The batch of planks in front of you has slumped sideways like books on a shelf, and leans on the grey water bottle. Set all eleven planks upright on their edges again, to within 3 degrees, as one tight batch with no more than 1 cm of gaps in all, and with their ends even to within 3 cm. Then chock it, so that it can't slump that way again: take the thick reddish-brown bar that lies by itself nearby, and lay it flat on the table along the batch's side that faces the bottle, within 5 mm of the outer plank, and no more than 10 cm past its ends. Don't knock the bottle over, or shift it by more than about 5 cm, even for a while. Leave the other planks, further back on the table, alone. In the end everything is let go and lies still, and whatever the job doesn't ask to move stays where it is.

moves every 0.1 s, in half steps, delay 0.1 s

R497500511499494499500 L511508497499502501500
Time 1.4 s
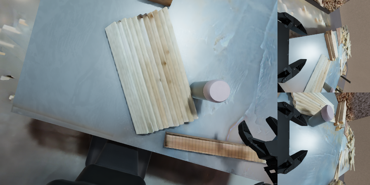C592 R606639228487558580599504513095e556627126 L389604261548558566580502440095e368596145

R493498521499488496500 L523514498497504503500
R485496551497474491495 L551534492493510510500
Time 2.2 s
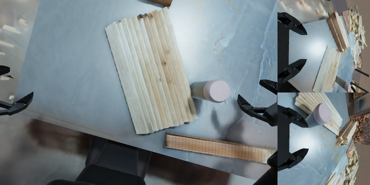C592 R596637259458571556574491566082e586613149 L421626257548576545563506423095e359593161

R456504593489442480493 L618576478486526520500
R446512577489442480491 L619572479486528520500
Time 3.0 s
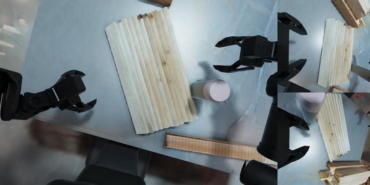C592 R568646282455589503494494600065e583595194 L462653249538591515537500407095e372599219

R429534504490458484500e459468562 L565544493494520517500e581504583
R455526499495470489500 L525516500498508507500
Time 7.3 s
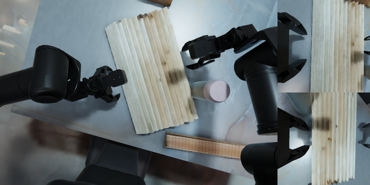C592 R551669282465593489471500596062e574582210 L478672255533594511530501404095e387601233

R447502482501498496500 L510526499e504490510
R441492482504498490500 L509524497e503486511
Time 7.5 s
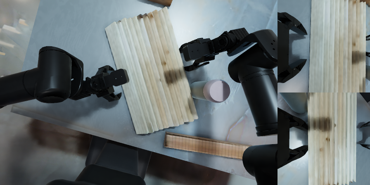C592 R548670281467594490473500596062e577581208 L480674255533594510530500404095e388601234

R427490479504496490500 L499514501
R423496475502494490500 L499504501
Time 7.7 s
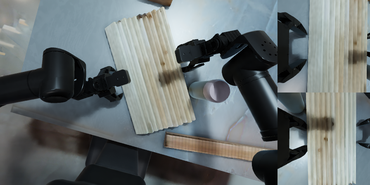C592 R542669279471595492473500596062e580579207 L480676255533594510529500404095e388600234

R424502473500496492500
R425504475502496493500
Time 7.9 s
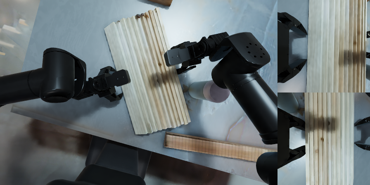C592 R536669277475597493473500596062e580577207 L480676255533594510529500404095e388600235

R425502475501496496500 Le498484510
R425500475 Le497482511
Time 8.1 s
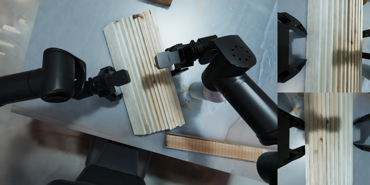C592 R530670275478597493473500596062e580577208 L480676255533594510529500404095e388599235

R431498478 L490502501
R434498478 L489502497
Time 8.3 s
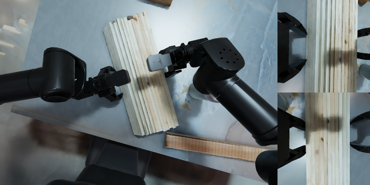C592 R525670274478597494473500596062e579577209 L479676255532594510529500404095e387598236

R435498479 L476500490
R437498478 L468500487
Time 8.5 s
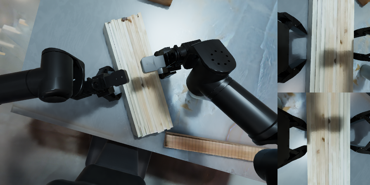C592 R520670273478597494473500596062e577577210 L477676255533594510529500404095e385597235

R437500478 L462502487
R438500476 L465500484
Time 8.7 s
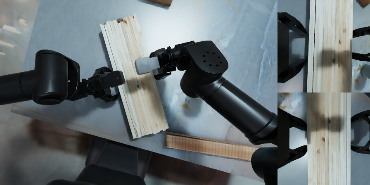C592 R516670272478597494473500596062e576578211 L473676254532594511530501405095e382595233

R442500478499496504500 L469502482
R447500476499494504500 L475502485
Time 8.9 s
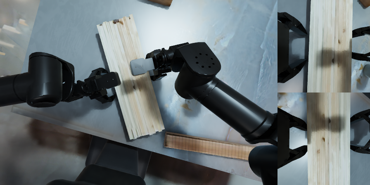C592 R512670271478597494473500596062e575578211 L470676253532594511530501404095e379594231

R455500479 L480502488
R459502481 L483502491
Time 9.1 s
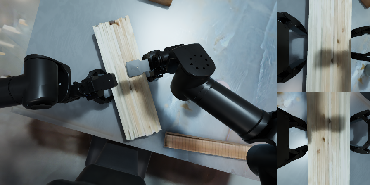C592 R509669270478597494472499596062e574578212 L468676252532594511530501404095e377593230

R471502484 L492502491
R478500485 L497502491
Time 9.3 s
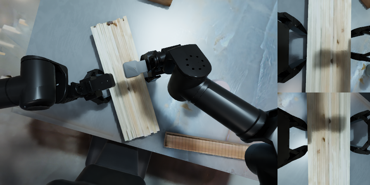C592 R508670269478597494472499596062e573578212 L466676252532594511530501404095e376592230

R482500487 L502500493
R482500487 L500500494
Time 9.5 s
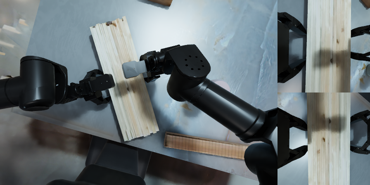C592 R508670269478597494472499596062e573578212 L466676252532594511529501404095e376592230

R482500487 L500500494
R482500487
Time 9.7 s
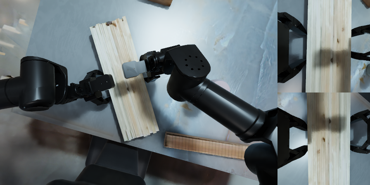C592 R508670269478597494472499596062e573578212 L466676251532594510529500404095e375592230

R482500487
R482500487
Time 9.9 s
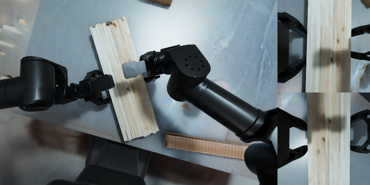C592 R508670269478597494472499596062e573578212 L466676251532594510529500404095e375592230

R482500487
R482500487
R482500487
R482500487
R482500487
R494498491
R507494496
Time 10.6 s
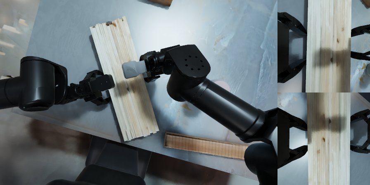C592 R508670269478597494472499596062e574578212 L466676251533594510530500404095e375592230

R527486493
R545480495499502501500
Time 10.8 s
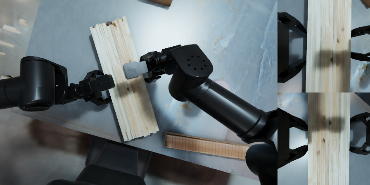C592 R510669268477597493470500596062e576578211 L466676251533594510530500404095e375592230

R547476468500506500500
R536476440501506501500
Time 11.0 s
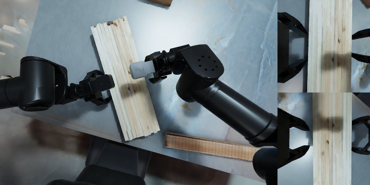C592 R516666267477597494473500596062e580576207 L466676251533594510530500404095e375592230

R534470406500508503500
R542466385499510504500
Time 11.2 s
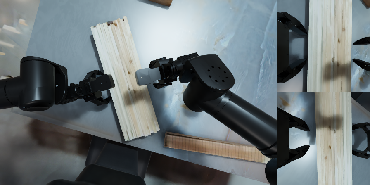C592 R520664258476597495477499597062e588574201 L466676251533594510530500404095e375592230

R545464376499510504507
R545464376500510503507
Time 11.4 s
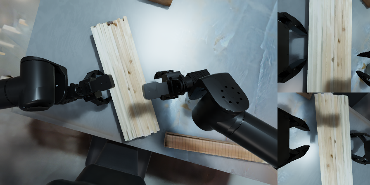C592 R525660246474597496481500598063e596571191 L466676251533594510530500404095e375592230

R550466379500510503509
R556468382499512504506
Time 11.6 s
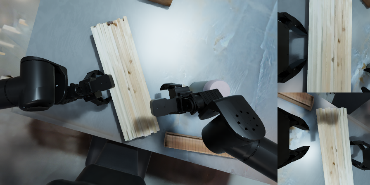C592 R531657234473596497485499599069e603569179 L466676251533594510530500404095e375592230

R568474389499512504506
R575478394500512503500
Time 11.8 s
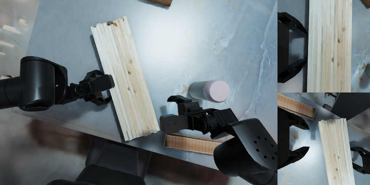C592 R538654223472596498490499599073e607566164 L466676251533594510530500404095e375592230

R587484400500514503507
R591488404499514504506
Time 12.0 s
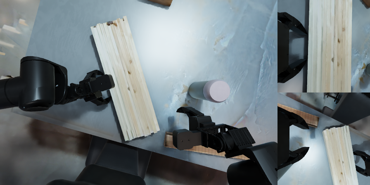C592 R547652212471596500494499600075e608563146 L466676251533594510530500404095e375592230

R602496415499514504508
R609502423497514503506
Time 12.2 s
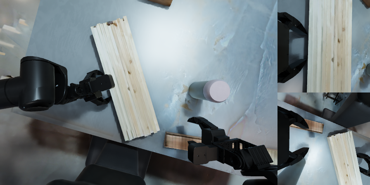C592 R557651204469595501498499600080e606561130 L466676251533594510530500404095e375592230

R620508431499514501508
R623512437499514501505
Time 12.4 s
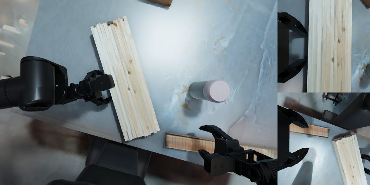C592 R568651197468595502503499600084e602559118 L466676251533594510530500404095e375592230

R628514440499516501507
R627514441499514501505
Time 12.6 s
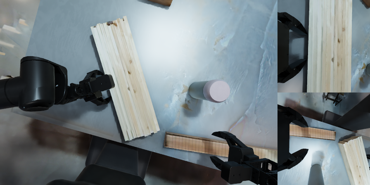C592 R581652191467594504507498600087e598557112 L466676251533594510530500404095e375592230

R613512447496514501506
R600510454496512501505
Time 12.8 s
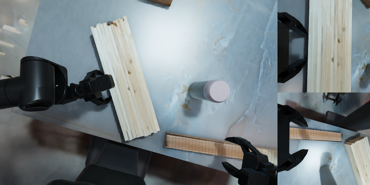C592 R593653186467594505512499599091e597557110 L466676251533594510530500404095e375592230

R568508467499508501500
R546506475500506500500
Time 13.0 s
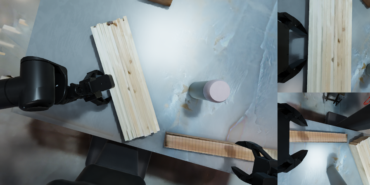C592 R601654182466594505515500599094e597557109 L466676251533594510530500404095e375592230

R517504489
R507502496
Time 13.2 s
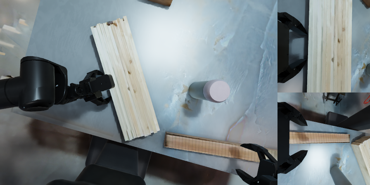C592 R603654181466594506516499599094e597557109 L466676251533594510530500404095e375592230

hold
hold
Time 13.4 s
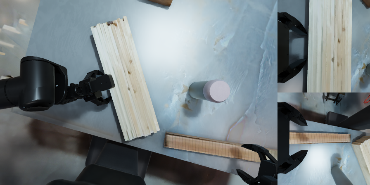C592 R603654181466594506516499599094e597557109 L466676251533594510530500404095e375592230

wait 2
R494512500
R492524500
R486548500
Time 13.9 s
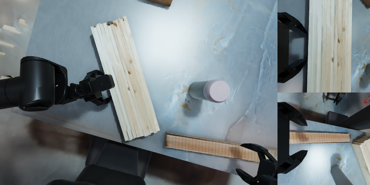C592 R602656182466594506516499599094e597557110 L466676251533594510530500404095e375592230

R483564500
R482558498
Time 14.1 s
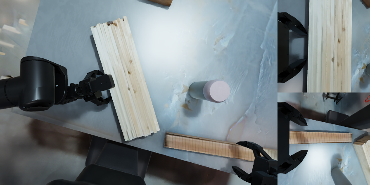C592 R600663182466594507516498599094e599558112 L466676251533594510530500404095e375592230

R486546497
R489534497497500500460
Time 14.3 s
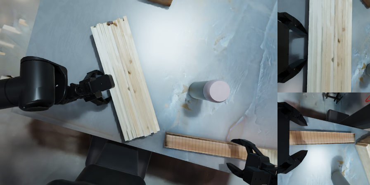C592 R599667183466594507516499599094e600559114 L466676251533594510530500404095e375592230

R490528496497500500460
R497516497499500499460
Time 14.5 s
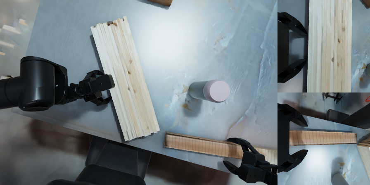C592 R598670183466594506516499599077e601559116 L466676251533594510530500404095e375592230

R500506497499500499464
R501502499500500500479
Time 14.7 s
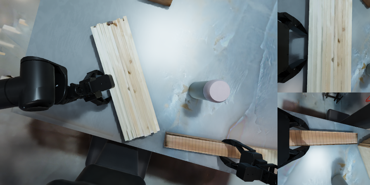C592 R597671182466594506515500599062e601559116 L466676251533594510530500404095e375592230

R501502499500500500479
R503502497500500500479
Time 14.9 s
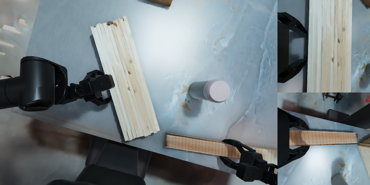C592 R597671182466594506515500599062e601559116 L466676251533594510530500404095e375592230

hold
hold
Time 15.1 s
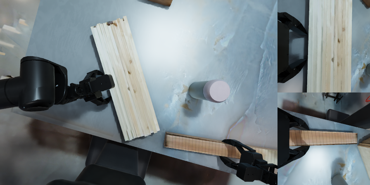C592 R597671182466594506515500599062e601559116 L466676251533594510530500404095e375592230

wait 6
R501494499
R501488499
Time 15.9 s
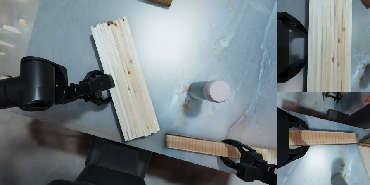C592 R598671182466594506515500599062e601559116 L466676251533594510530500404095e375592230

R500466500
R497446506
